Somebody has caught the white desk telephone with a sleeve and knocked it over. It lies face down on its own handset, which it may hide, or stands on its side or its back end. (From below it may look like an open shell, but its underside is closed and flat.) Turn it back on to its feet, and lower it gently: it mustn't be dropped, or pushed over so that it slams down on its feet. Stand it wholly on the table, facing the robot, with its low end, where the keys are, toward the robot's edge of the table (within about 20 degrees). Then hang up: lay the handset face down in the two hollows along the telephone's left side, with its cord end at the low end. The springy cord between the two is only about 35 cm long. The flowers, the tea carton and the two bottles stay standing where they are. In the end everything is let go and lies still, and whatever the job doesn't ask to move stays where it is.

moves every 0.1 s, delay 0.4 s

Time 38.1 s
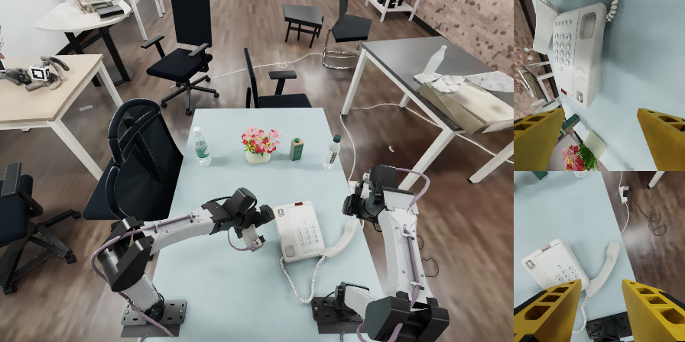C551 R583673348508591540595505470051 L502697351556578527424562480093

R501518493499510501500 L477484507500490497500
R501518493499510501500 L477484507500489497500
R501520494500510501500 L473486506499488497500
R501524492499511502500 L466484508499486497500
R501518493499509501500 L477484507500490496500
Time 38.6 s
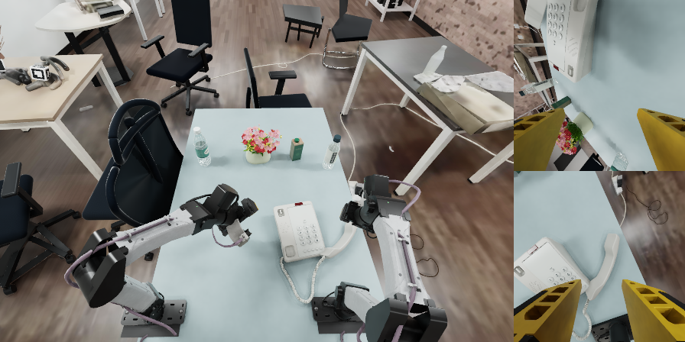C551 R583682345510593536591507459051 L488692354552578536429562468093

R501518493499509501500 L477485507500490496500
R501519494500510501500 L473487507500489497500
R501524492499512502500 L466485508500487497500
R501518493499509501500 L477485507501490497500
R501518493499510501500 L477486507500490497500
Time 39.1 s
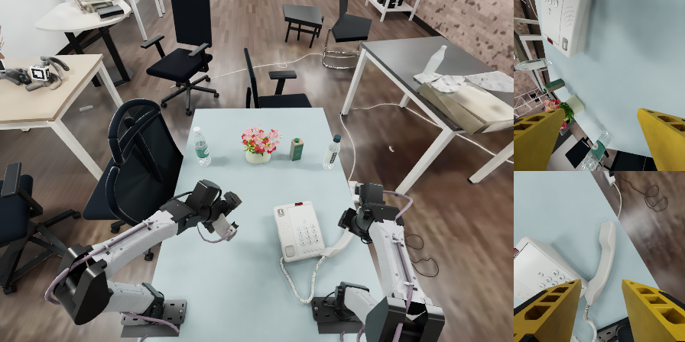C551 R584691343511594532585507449051 L474687356546577544435563458093

R501520494500510501500 L473487507500490497500
R501523492499511501500 L469483510500488497500
R501519493499509501500 L478483508501491496500
R501510496500506500500 L484483508502493496500
R501504499501504499500 L487482509503494496500
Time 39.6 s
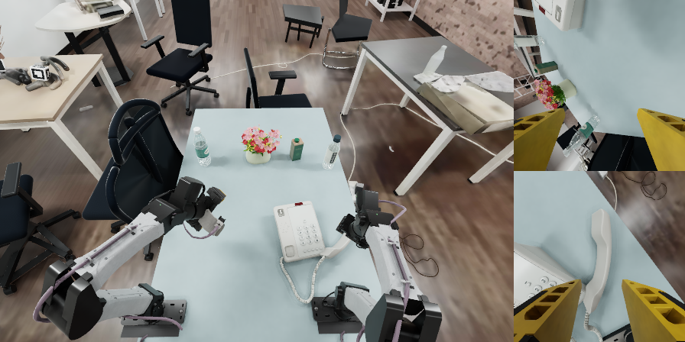C551 R584699340512595529579508439051 L460683358538578550442562447093

R502501500 L488481509503494496500
R501501500 L491481509503495496500
L494481509503497496500
L497480509504498496500
L499479508504498496500
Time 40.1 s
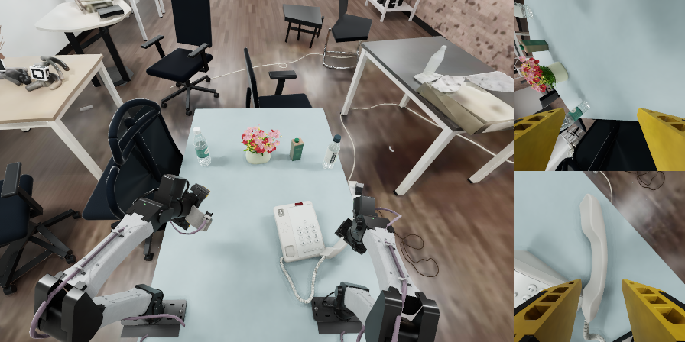C551 R584704338513596526573509433051 L447681360530579554449561439093

L500480508504499496500
L499480508504499496500
L499480508504499496500
L502481508504500496500
L506481508505501496500
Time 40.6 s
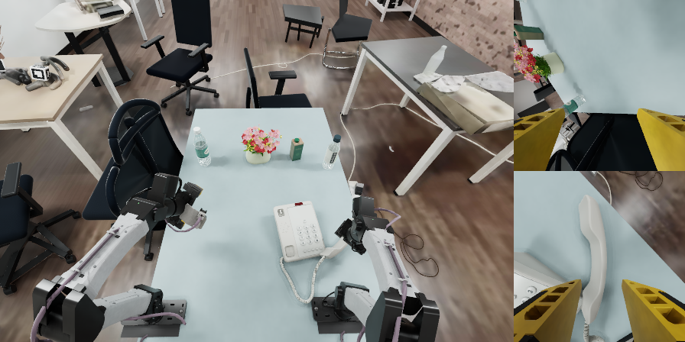C551 R584704338514595527573508432051 L442680361526579555453560435093

L508482507504502496500
L508483506504502496500
L508483506504502496500
L508484506504502496500
L507487505503502496500
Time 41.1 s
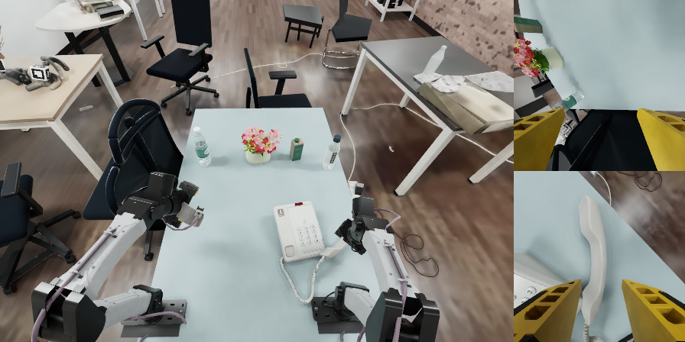C551 R584704338515595527572508432051 L439680361524579556456560434093

L506492503502502497500
L504496502
L502498501
L501499502
hold
hold
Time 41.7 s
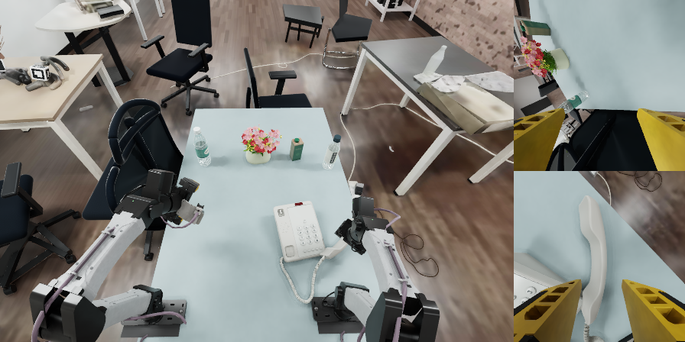C551 R584704338515595527572508432051 L441676362528577558456563436093

hold
hold
R502513502501500502504
R503524505502500503500
R502524501500500503500
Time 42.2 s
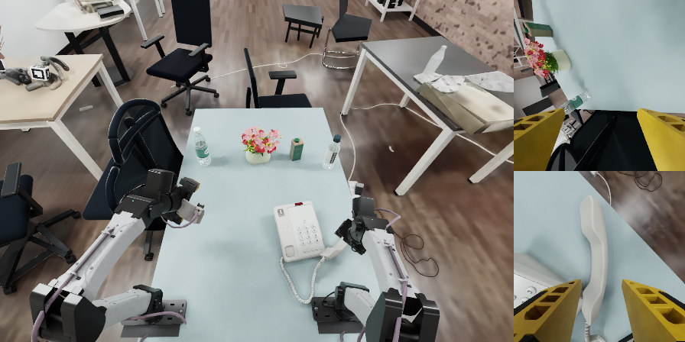C551 R584704338515595527572508432051 L441675363529576558457564437093

R502523500498500503500
R503520502
R503520502498500502500
R502515499498500502500
R501512500498500502500
R502511501
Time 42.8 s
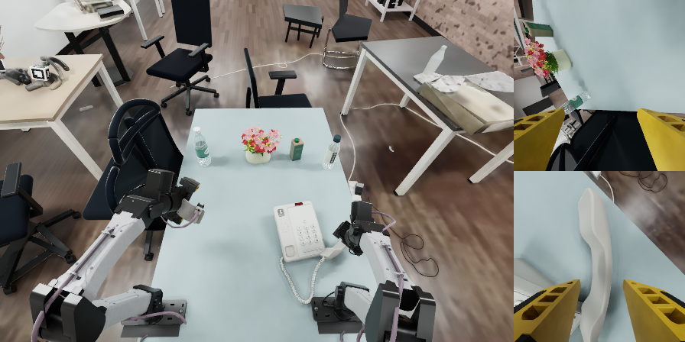C551 R585712341514594531572512432054 L441675363529576558457564437093

R502511501
R502512499498500502500
R502511500
R502511500
R502509499
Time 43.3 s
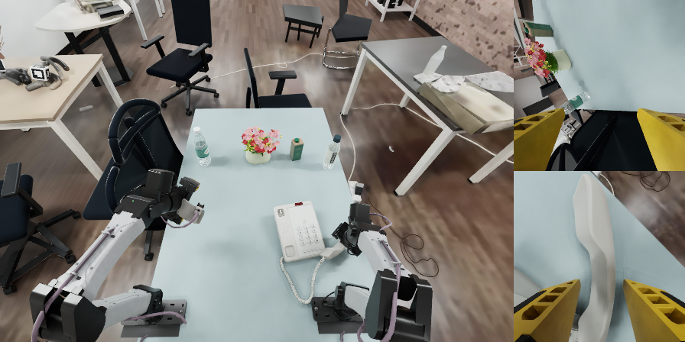C551 R585717342514594531572512432054 L441675363529576558457564437093

R502507498
R501505498
R501504498
R501503498
R501503498
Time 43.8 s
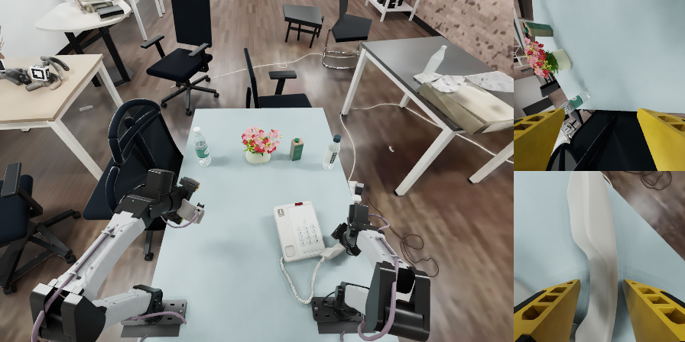C551 R586720343513594531572512432054 L441675363529576558457564437093

R501503499
hold
hold
hold
hold
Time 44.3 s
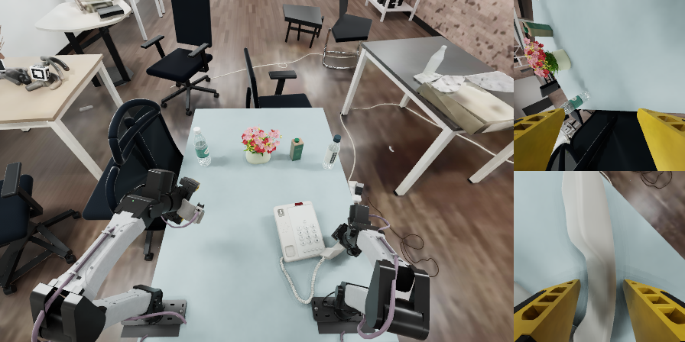C551 R586720343513595530572512432054 L441675363529576558457564437093

R500499500500500500460
R500499500500500500460
R500499500500500500467
R501500499499501500482
R501500499499501500483
